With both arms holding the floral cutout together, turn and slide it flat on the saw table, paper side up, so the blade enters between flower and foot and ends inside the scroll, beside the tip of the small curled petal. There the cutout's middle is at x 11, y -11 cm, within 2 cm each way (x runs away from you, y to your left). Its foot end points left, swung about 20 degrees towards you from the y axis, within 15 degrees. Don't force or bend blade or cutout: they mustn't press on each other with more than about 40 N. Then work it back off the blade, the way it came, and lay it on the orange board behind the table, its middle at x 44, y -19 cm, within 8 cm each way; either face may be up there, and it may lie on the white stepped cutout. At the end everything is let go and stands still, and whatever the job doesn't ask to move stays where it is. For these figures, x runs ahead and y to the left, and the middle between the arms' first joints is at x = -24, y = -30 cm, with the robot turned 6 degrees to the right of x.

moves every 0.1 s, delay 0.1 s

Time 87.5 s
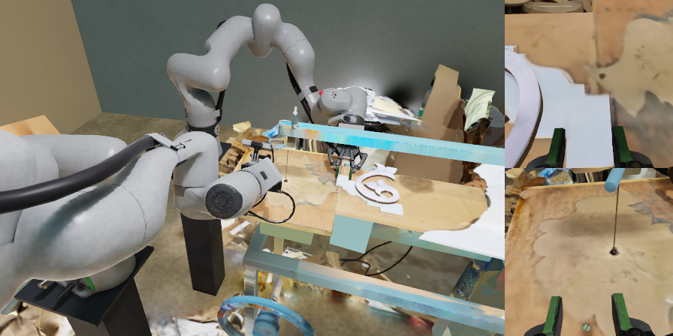C533 R508636445525545586596501472038e423561317 L577658476476556420404500528036e510563590

L497499498
L498499498
L498499497
L499499497
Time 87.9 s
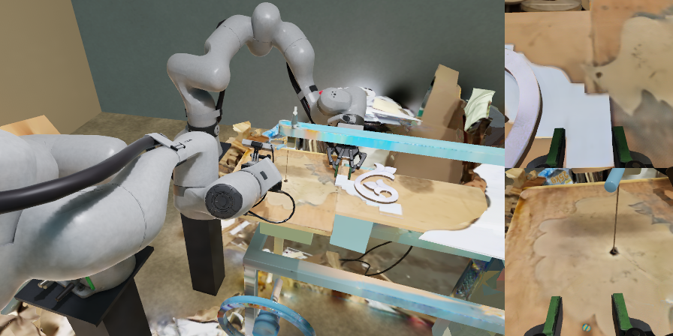C533 R508636445525545586596501472038e423561317 L576658477476556421404500529036e510563590

L500499497
L500499497
L501499497
L501499498
L501499498
L502499498
L502499498499499500514
L502499498499499500510
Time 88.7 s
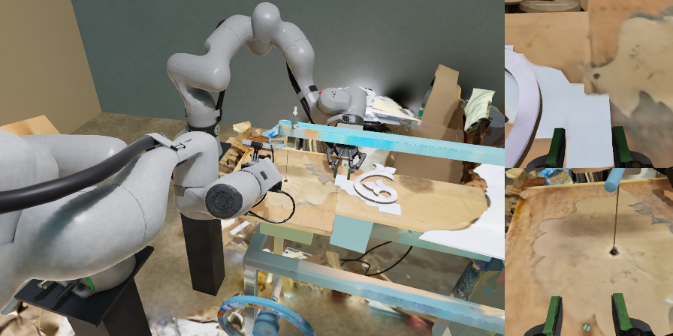C533 R508636445525545586596501472038e423561317 L576658476476556421404500529036e510563590

L502499498499499500510
L502499499
L503499499
L503499499
